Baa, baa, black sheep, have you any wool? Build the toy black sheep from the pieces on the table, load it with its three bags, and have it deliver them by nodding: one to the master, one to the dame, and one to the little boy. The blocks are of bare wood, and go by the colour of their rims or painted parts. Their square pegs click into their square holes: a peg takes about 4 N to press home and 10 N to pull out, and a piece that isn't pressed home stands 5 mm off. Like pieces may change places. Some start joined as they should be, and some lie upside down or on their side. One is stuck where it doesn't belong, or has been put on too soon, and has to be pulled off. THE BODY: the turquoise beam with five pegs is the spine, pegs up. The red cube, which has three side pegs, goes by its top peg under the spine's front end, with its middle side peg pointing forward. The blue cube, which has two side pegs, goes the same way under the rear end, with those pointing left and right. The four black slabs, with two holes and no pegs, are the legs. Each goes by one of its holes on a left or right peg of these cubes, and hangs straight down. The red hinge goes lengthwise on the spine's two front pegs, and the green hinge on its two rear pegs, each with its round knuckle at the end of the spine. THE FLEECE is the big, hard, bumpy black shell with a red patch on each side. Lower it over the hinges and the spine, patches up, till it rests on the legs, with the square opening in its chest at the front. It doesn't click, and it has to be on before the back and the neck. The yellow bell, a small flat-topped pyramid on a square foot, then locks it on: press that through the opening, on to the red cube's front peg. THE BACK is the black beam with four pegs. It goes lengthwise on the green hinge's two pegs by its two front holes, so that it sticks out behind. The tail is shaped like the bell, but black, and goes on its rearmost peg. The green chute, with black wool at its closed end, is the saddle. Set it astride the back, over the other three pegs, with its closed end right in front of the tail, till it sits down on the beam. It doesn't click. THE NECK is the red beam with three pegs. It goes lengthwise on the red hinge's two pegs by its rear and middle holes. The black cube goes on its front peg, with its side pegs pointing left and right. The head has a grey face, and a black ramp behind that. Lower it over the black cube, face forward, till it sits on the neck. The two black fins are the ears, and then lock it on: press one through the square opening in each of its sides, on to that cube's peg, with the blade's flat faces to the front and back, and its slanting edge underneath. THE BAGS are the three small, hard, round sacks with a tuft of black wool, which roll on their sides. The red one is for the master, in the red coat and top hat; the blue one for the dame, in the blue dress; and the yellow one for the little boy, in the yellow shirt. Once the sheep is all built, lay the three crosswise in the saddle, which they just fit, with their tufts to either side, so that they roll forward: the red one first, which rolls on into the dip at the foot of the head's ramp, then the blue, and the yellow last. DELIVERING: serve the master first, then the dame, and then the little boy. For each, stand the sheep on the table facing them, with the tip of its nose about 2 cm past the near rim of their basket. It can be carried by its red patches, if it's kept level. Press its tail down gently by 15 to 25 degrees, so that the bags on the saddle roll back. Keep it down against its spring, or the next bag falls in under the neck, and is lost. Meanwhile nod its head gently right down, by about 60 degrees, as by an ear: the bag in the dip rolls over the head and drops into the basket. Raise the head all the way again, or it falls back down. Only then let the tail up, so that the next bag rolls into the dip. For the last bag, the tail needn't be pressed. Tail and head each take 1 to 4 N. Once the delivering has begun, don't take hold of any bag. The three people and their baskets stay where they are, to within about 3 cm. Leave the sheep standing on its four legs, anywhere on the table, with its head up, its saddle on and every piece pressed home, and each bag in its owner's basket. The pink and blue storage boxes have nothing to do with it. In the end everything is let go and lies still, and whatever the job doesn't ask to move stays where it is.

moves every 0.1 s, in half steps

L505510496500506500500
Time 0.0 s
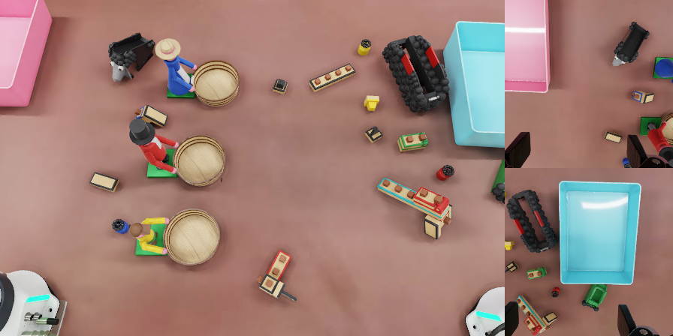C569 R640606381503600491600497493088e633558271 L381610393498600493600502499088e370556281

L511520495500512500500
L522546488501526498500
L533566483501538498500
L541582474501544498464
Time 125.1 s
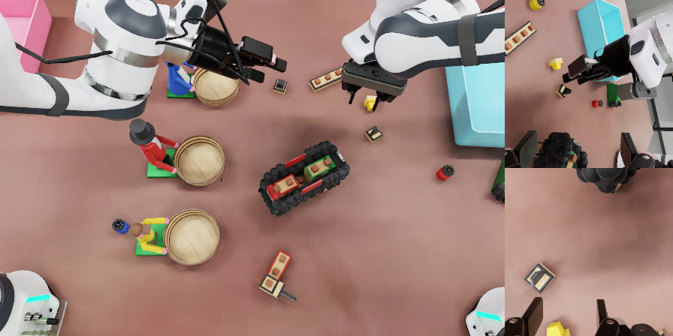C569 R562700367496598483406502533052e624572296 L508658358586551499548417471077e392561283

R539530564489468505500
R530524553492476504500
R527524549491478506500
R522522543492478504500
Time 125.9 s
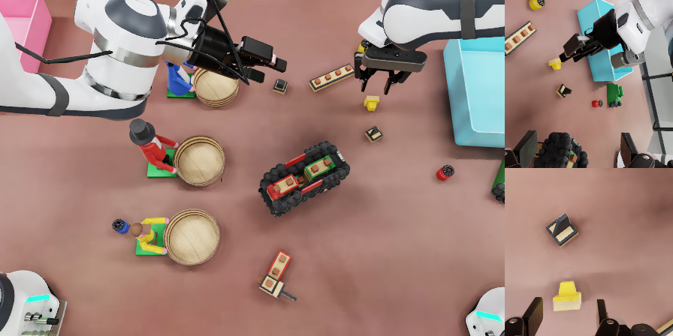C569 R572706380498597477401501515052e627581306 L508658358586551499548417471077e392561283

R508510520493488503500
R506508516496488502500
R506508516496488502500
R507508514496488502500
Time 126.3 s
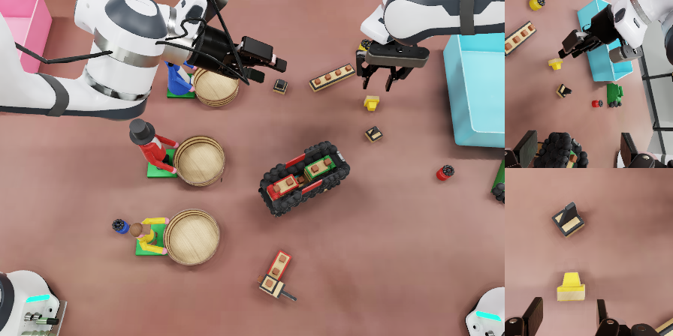C569 R573707383498597477401501511052e628584308 L508658358586551499548417471077e392561283

R507508514493488503500
R505506511493490503500
R502506508496492502500
R499504504496494502500
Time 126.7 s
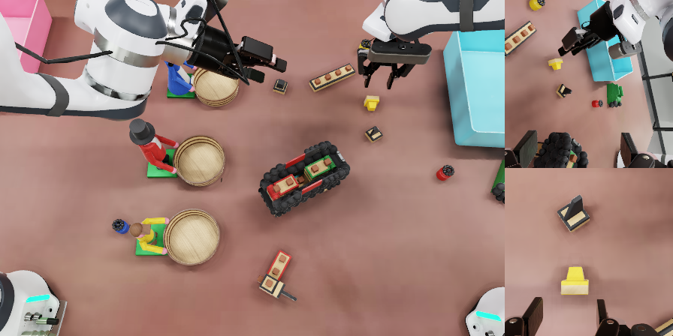C569 R574708384498597476400500509052e628585309 L508658358586551499548417471077e392561283

R497502501496494502500
R498502499496494502500
R498500499496494502500
hold
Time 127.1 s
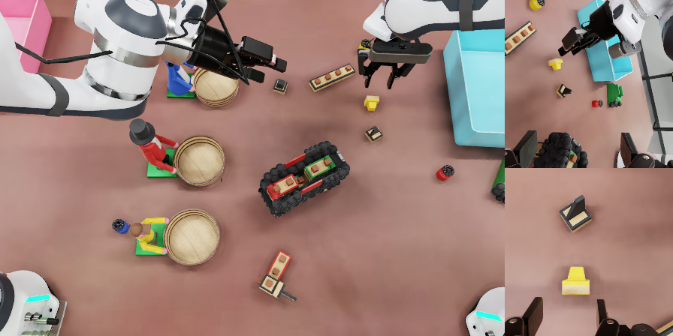C569 R575708384498597475400500507052e628586309 L508658358586551499548417471077e392561283

R496502499
R496502499
R496500499
R494498498
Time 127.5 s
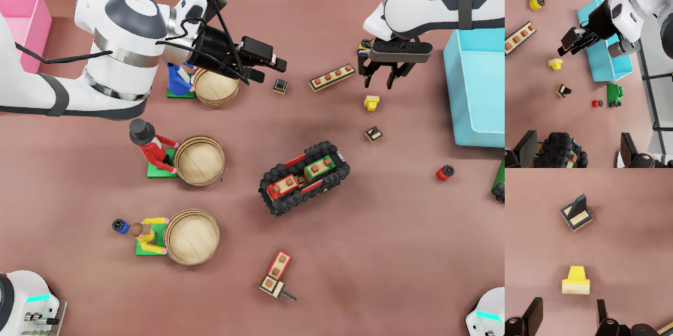C569 R575708385498597474400500506052e628586310 L508658358586551499548417471077e392561283

R497498498
R497498498
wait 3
R498522492 L503500499499504497500
R497544486502500501500 L507498497498508496500
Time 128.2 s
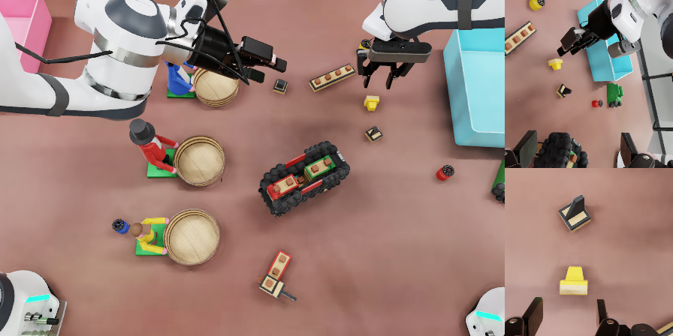C569 R574709384498596474400500506052e628587310 L508658358586551498548417471077e392561284

R498562482 L513498494496520492475
R499574480 L518498495493530488475
R501564484 L522498500491538484476
R505550489 L526500505489540481494
